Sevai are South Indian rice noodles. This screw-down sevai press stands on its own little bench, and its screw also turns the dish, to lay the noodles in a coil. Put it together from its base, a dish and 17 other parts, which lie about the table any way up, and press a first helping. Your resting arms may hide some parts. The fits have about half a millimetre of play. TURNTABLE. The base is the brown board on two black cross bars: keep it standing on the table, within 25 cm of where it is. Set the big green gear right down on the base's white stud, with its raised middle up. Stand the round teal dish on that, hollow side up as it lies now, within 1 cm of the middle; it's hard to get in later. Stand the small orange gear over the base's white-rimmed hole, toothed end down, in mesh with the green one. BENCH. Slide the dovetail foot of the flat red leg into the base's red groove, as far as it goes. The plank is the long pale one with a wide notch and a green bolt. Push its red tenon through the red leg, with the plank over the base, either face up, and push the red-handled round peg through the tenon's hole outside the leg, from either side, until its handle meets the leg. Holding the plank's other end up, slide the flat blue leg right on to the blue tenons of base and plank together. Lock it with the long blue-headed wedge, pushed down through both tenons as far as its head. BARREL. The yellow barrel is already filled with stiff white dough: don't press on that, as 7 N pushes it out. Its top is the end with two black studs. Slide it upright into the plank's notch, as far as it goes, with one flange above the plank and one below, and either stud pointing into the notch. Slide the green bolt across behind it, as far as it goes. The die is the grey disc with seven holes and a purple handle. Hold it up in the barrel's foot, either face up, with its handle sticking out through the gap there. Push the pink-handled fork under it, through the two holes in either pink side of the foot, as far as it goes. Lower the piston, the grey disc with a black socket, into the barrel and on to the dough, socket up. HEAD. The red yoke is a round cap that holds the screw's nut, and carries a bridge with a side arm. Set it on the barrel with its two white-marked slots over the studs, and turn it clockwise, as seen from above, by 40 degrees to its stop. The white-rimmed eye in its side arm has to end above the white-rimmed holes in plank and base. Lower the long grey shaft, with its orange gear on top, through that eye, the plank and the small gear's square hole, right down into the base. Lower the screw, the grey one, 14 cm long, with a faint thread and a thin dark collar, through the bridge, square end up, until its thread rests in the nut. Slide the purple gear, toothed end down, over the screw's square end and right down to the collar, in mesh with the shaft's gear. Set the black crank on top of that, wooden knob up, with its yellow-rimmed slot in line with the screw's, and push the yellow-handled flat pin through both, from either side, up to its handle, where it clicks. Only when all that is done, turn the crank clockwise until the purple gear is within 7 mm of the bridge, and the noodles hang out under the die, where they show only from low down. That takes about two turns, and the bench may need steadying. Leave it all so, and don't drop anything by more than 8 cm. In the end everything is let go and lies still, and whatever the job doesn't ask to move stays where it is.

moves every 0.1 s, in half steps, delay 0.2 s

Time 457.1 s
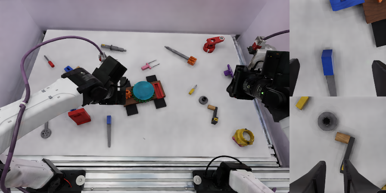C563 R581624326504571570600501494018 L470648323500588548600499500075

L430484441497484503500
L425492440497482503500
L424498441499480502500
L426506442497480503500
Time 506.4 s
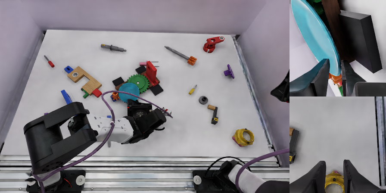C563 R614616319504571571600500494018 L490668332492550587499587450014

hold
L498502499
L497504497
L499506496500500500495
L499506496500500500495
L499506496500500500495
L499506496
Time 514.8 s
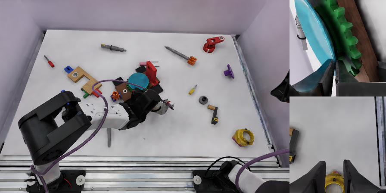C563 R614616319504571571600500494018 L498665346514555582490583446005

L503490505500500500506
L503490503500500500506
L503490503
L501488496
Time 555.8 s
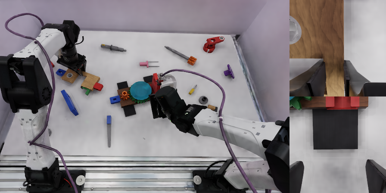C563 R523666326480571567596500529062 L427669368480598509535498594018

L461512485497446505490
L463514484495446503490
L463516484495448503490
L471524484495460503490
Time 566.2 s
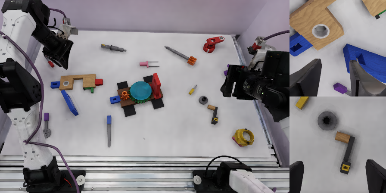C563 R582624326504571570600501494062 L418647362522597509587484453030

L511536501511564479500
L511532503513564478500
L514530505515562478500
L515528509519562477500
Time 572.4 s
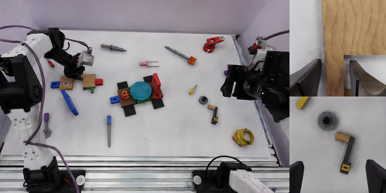C563 R582624326504571570600501494062 L429673366548587504509500400030

hold
hold
hold
L500498500500500500471
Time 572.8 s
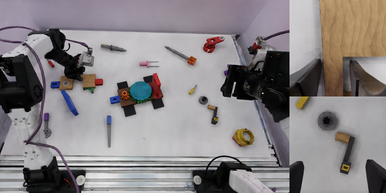C563 R582624326504571570600501494062 L429674366548588504509499400030

L500498500500500500471
L500500500500500500481
L500498500500500498484
L500498500500500498484
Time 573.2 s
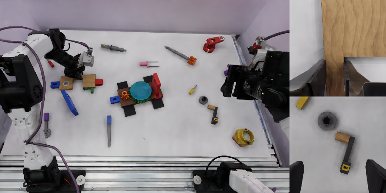C563 R582624326504571570600501494062 L429674366548588504509499400018

L500498500500500498484
L500488502
L500476502
L500458500
L500440502
L499428504
L499424504
L500440500
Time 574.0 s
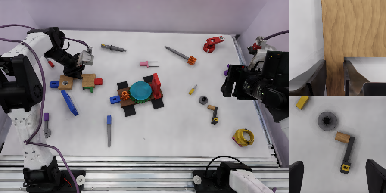C563 R582624326504571570600501494062 L429671366548588503509498400018

L501456496
L501470496
L500472498
L500472502
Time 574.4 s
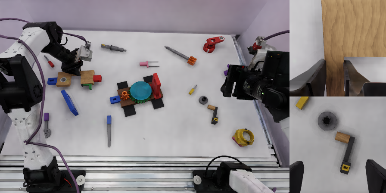C563 R582624326504571570600501494062 L429666366548588503509498400018

L500472502
L499472504
L499474506506500501490
L499476506506500501490
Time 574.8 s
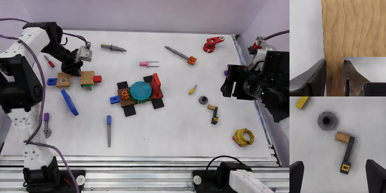C563 R582624326504571570600501494062 L429666366548588501509497400018

L501480504
L501482504
L499484504
L499488504
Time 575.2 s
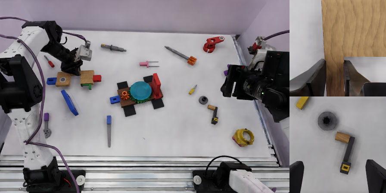C563 R582624326504571570600501494062 L429664366548588502509497400018

L500496502
hold
L500504500
L500504500
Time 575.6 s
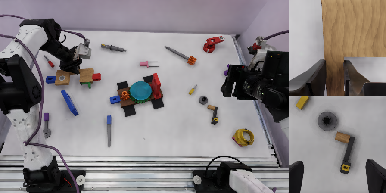C563 R582624326504571570600501494062 L429662367548588504509500400018

L500504500
L500504500
L500504500
L500504500
L500504500
hold
R484512502499500506500 L513494495
R467522506501500512500 L526484489498498500490
R445538510499502523500 L545474483499496502490
R426556510496504532500 L560464477499494502490
R427562506494506534500 L562466474499494504490
R424564509493506537460 L560470477499492504490
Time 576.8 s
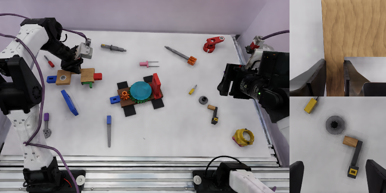C563 R577625327500570572600505494062 L432660366548588504509499400018

R420566509491506539460 L554480478497488505490
R412570511490506542460 L554486476496486507490
R432556509491506531476 L537494485498488507490
R432554509489506531480 L545492483498488507490
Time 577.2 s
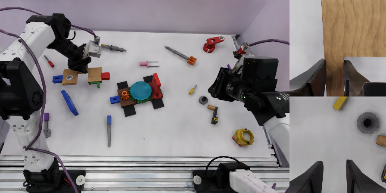C563 R567632329490570570598520493022 L442654362548588505510499401018

R430552509490508533494 L553488481499488506490
R418564508487506538500 L566486475499486506490
R435558502487504530500 L553490481501488504490
R435556502485506531500 L558490484503488503490
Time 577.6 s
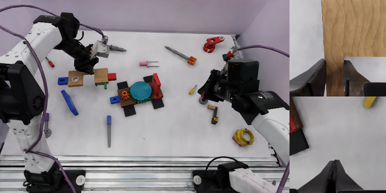C563 R557638331481570569594534491000 L450651359546589505514498401018

R431552505485506532500 L556496486503484503490
R417560504484506535500 L566500482501482504490
R435556497484504527500 L552502487501486504490
R435556497482504527500 L561500487502486501490
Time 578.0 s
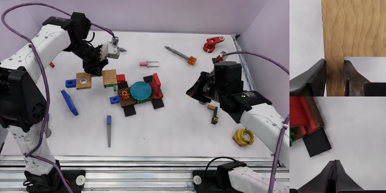C563 R547644333473570566588546487000 L460649355546589506517498401018

R433552502482506529500 L561504487504484501490
R420562503480504534500 L570506483504482499490
R415574496475504533500 L583514484506484499490
R416574494475504533500 L590518488505484497490
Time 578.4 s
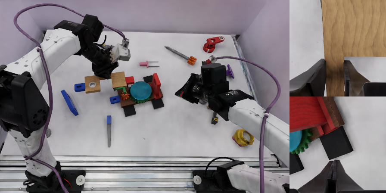C563 R537651335465570562581556483000 L469648351545589507521497402018

R429558495479504530500 L574522498507482496490
R451560494485504522500 L563522513506484499490
R471560491489504515500 L551520524506486499490
R483556488492502510500 L541516531506488501490
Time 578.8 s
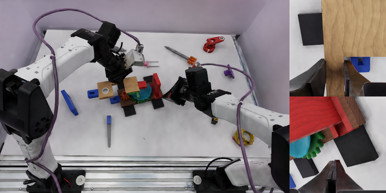C563 R526660336456571555573564476000 L482650346546588508523497403018

R488554484491500506500 L530518532506492501490
R492548483493500506500 L520524530504494501490
R494544483495498503500 L512528524503494503490
R497540480494498501500 L510526522503494503490
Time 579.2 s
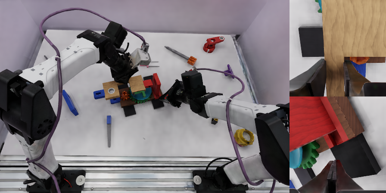C563 R524666337454570555570567474000 L487649347547588511527498404018

R497538480494498501500 L510524522505496503490
R497536480494498499500 L510524522504496501490
R499540478492498500500 L509522520
R500544475492498500500 L508516515
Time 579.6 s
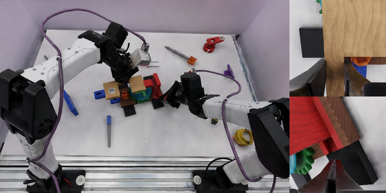C563 R523669337453569556569568475000 L487650347546588512528498404018

R500546473492498500500 L504506507
R500540473492498500500
R500530475492498500500 L502496500
R502528473489498499500 L499496496
